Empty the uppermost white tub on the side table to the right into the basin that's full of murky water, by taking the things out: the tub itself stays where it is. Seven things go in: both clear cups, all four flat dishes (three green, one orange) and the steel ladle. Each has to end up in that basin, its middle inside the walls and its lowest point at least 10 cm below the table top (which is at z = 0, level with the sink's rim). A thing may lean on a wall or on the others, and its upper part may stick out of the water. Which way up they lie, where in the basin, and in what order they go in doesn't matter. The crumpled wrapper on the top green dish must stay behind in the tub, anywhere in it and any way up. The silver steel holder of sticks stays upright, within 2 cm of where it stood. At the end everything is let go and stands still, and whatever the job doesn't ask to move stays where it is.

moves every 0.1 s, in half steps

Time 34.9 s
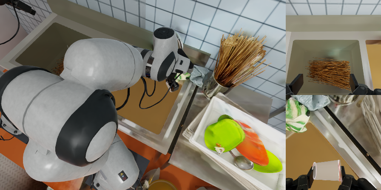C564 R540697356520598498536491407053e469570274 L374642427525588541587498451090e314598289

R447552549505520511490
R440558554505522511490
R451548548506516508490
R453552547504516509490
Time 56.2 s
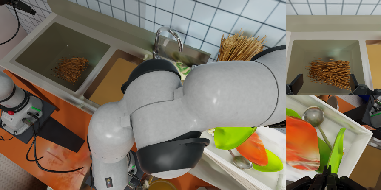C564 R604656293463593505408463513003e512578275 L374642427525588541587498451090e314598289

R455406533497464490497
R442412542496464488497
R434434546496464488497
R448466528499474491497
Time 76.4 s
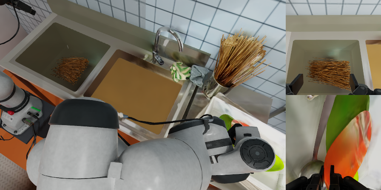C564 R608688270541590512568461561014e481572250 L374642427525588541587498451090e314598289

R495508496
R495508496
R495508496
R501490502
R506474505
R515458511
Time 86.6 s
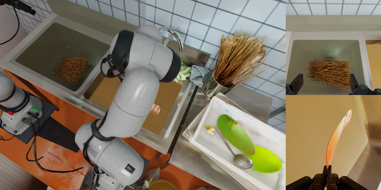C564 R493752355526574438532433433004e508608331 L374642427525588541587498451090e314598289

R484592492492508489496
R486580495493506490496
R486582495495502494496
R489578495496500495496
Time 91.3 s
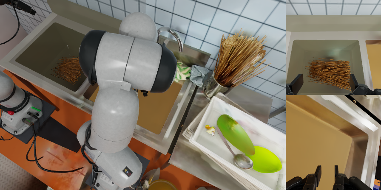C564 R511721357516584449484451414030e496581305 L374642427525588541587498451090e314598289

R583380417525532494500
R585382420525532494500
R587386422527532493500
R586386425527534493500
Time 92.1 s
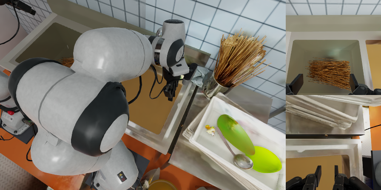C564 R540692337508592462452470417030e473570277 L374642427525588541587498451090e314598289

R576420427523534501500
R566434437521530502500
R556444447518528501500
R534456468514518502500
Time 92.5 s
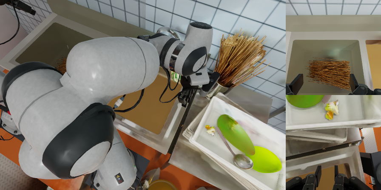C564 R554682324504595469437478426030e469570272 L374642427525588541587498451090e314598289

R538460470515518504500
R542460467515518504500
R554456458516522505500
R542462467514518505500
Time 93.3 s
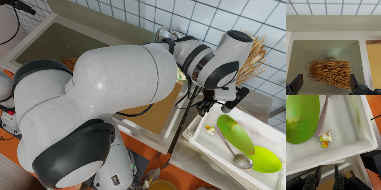C564 R570674310500597477423485438030e471570270 L374642427525588541587498451090e314598289

R555486470515518507500
R560492471513518508500
R568494468514520509500
R558496475513516508500
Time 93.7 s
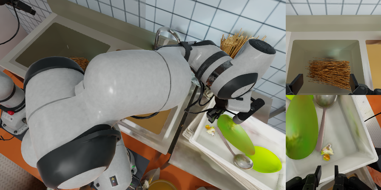C564 R578673303497598480417487445030e474570271 L374642427525588541587498451090e314598289

R556498479513514508500
R548500485513512508500
R542500489512512506500
R539498492512510506500
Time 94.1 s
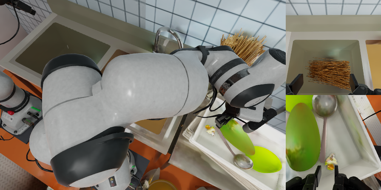C564 R584673298494598483414487451030e480570271 L374642427525588541587498451090e314598289

R532498494511508505500
R529498499511506505500
R524496500509504506500
R524496502509504506500
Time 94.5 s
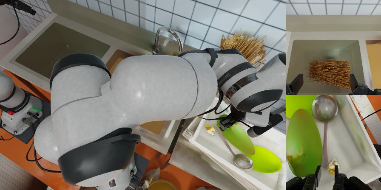C564 R587674295493599484412487454030e483570272 L374642427525588541587498451090e314598289

R523496501511504505500
R523496501511504505500
R518496501508502504500
R515496507508502504500
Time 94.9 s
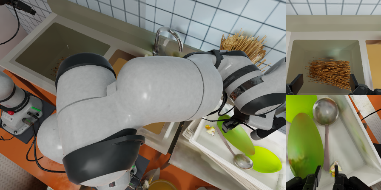C564 R589674294492599485411487456030e484570272 L374642427525588541587498451090e314598289

R511496509508500504500
R508494511508500504500
R508494511508500504500
R507494510508500504500
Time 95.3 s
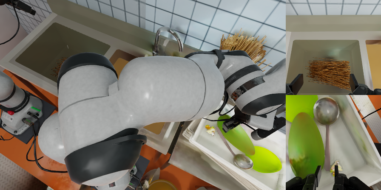C564 R590674294492599487411487456030e485570272 L374642427525588541587498451090e314598289

R508496507507500502500
R505498504
hold
hold
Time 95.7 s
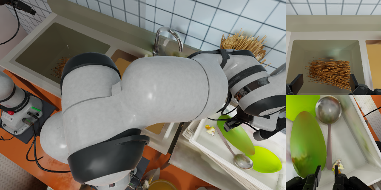C564 R591673295491599489411487456030e486570272 L374642427525588541587498451090e314598289

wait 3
R499528496
R500558490
R501566487
R501570487
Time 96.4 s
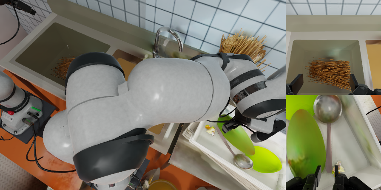C564 R591679294489599489411486456030e488570273 L374642427525588541587498451090e314598289

R499564488
R499554491
R497548492
R497542492
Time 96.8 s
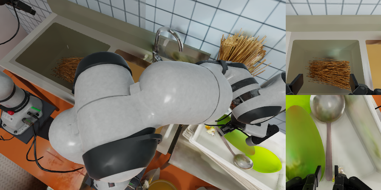C564 R590687293489599489411485456030e491571273 L374642427525588541587498451090e314598289

R497538492
R499532491
R500526493
R500518493
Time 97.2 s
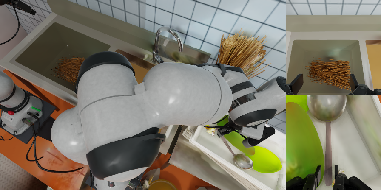C564 R590690293489599490411485456030e493571273 L374642427525588541587498451090e314598289

R501512494
R501510494
R501508494
R501508494
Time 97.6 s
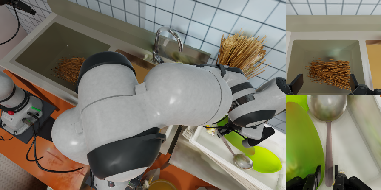C564 R590691293489599490411486456030e493571273 L374642427525588541587498451090e314598289

R500506493
R498504494498500497470
R498498494498500497470
R498496494496500498472
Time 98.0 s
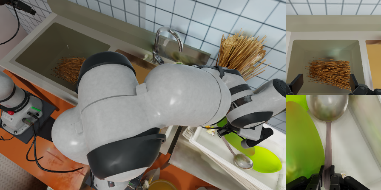C564 R590693293490599490411487456016e493571273 L374642427525588541587498451090e314598289

R498494494497500500484
R498494497499502498484
R497494500499502498484
R497494500
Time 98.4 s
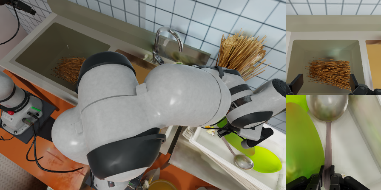C564 R590693292491599489411487456016e493571273 L374642427525588541587498451090e314598289

R497494500
R497494500
R497496500
R496478501
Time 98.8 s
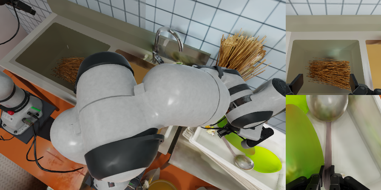C564 R590692292491599489411487456016e492571273 L374642427525588541587498451090e314598289

R498460501
R492430506
R488406511
R484384519
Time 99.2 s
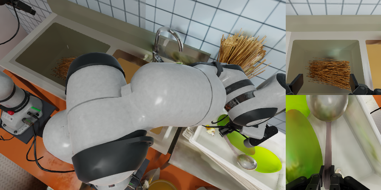C564 R589683292492599489411488457016e487570272 L374642427525588541587498451090e314598289

R482372526
R486406525
R492444523
R497480520
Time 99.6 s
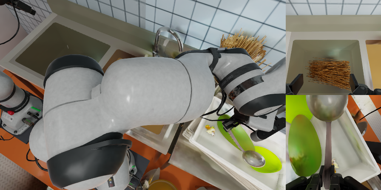C564 R587669293494599488411489457016e479570271 L374642427525588541587498451090e314598289

R500500517502500506490
R501506519503500508490
R501506519503500508490
R503504518502500506490
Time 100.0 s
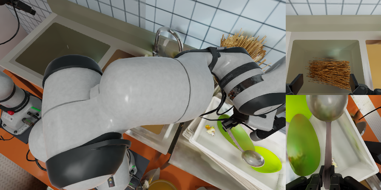C564 R586669293493599488411488456016e479570271 L374642427525588541587498451090e314598289

R507504517
R509502513
R509502509
R505502504
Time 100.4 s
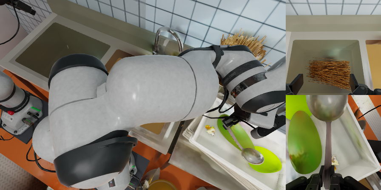C564 R587669295491599488411487457016e482570271 L374642427525588541587498451090e314598289

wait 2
R498498497
R496496498
R496496498
R496496498
R496498498
R496498498
R496498498
R473494514500498500490
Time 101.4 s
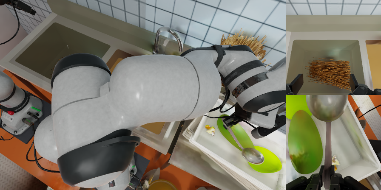C564 R588670296490599489411486457016e482570271 L374642427525588541587498451090e314598289

R449490532500496500490
R427488549500494500490
R433490541499494498490
R426492541499494498490
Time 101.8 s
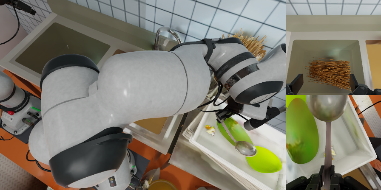C564 R581668302489599488412485454016e478570271 L374642427525588541587498451090e314598289

R423494541499494498490
R415496547499494498490
R433498534
R432502535499494498490
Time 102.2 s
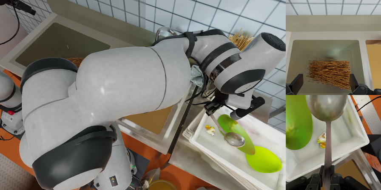C564 R571667309489599488414485451016e472570270 L374642427525588541587498451090e314598289

R427504536
R417506543500494500490
R435506533
R433510534499494498490
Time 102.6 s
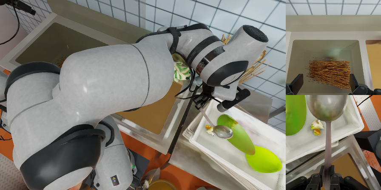C564 R561667316488599488416484449016e467570269 L374642427525588541587498451090e314598289

R429514535499494498490
R419518542499494498490
R435514530498496497490
R435518530498494497490
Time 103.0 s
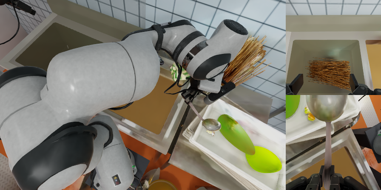C564 R552669322488598487418483446016e463571268 L374642427525588541587498451090e314598289

R434522531498494497490
R425530537499494498490
R441526528
R444532528499494496490
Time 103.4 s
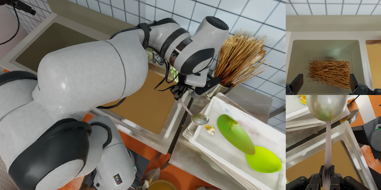C564 R542672328486598485420480443016e460571267 L374642427525588541587498451090e314598289

R444536531502494496490
R437544539502494496490
R451538528501496494490
R452544525501496494490
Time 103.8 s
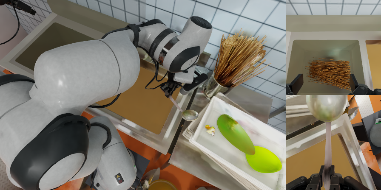C564 R533677334486598484422479441016e459572267 L374642427525588541587498451090e314598289

R451550528502494493490
R445558533502494496490
R458548523501496494490
R458554523501496494490
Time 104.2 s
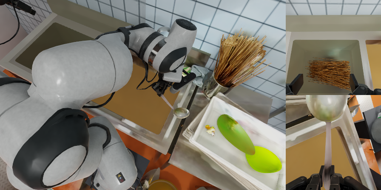C564 R525683338486598484424479438016e458572267 L374642427525588541587498451090e314598289

R458562528502494496490
R452572533502494499490
R462562525
R463570527500496500490
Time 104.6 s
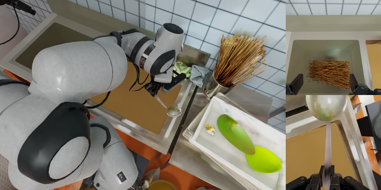C564 R518691342488598484426480436016e459572268 L374642427525588541587498451090e314598289

R464576529500494500490
R458588533501494502490
R466574528
R463578527500496503490
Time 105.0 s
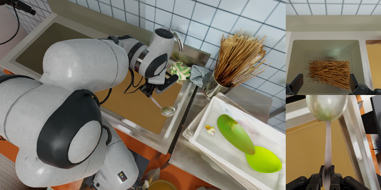C564 R512700345488598483428480434016e463571272 L374642427525588541587498451090e314598289

R463580527500494503490
R456590532501494502490
R464574526
R463578524501496502490
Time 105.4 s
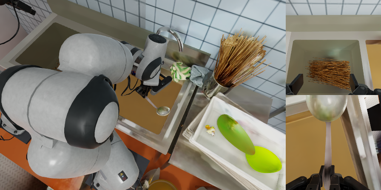C564 R507709349487598483429479432016e469570278 L374642427525588541587498451090e314598289

R463582524500494503490
R459592525498492501490
R469578518498492501490
R467582519498492501490
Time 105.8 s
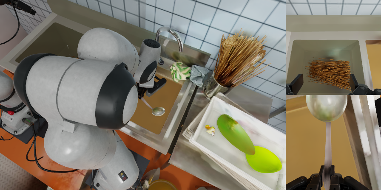C564 R502718352486598483431478431016e476571284 L374642427525588541587498451090e314598289

R468586521500492500490
R464594526500490500490
R465578523501492502490
R462582525501492504490
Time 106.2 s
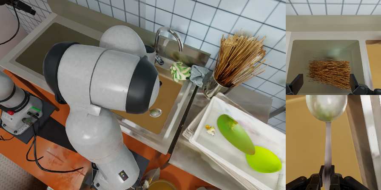C564 R497730353487597481433478429016e487574293 L374642427525588541587498451090e314598289

R461586528501492504490
R461594531502490503490
R467578526502492503490
R464584526502492506490
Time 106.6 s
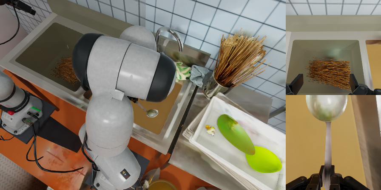C564 R494739355488597481435477427016e496578301 L374642427525588541587498451090e314598289

R466588525501492504490
R466596528502492503490
R468580524502492503490
R464586522501492504490
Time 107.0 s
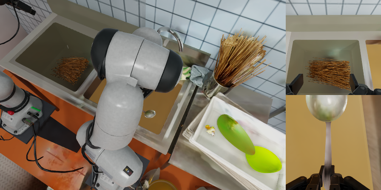C564 R490751358486597480437476426016e502586312 L374642427525588541587498451090e314598289

R465590520502492503490
R465600523502492503490
R470582517502494503490
R467586516502494503490
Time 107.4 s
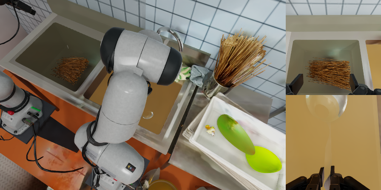C564 R487762360486597479439475425016e504595322 L374642427525588541587498451090e314598289

R470584517
R470580517
R471576514
R473562510
